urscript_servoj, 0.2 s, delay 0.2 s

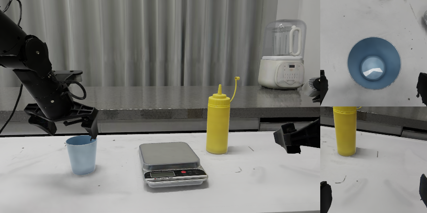R joints 3 -1 2 -1 20 -7, 179 -284 136, 94 5 -33, 11 -98 15, 99. L joints -18 71 -33 0 20 -3, 278 199 111, 55 -16 -82, -28 -96 0, 99. Camera -285 19 291, 98 -4 -21, -4 -100 0
servoj([0.0547, -0.0088, 0.0407, -0.0128, 0.3434, -0.1137]) # right
rq_move(0) # right
servoj([-0.3108, 1.2327, -0.5678, -0.0076, 0.3569, -0.0506]) # left
rq_move(0) # left

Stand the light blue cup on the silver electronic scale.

servoj([-0.3139, 1.4740, -0.5578, -0.0077, 0.1075, -0.0517]) # left
rq_move(7) # left
